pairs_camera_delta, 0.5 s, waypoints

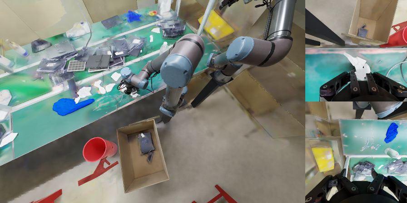R 548 -726 875, -24 -3 97, -88 42 -21, 88. L -177 -75 1041, 0 38 92, -89 42 -18, 27. Camera 1728, 0 -38 -93

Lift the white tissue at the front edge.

L: position x=+0 y=-7 z=-18 grip=-27
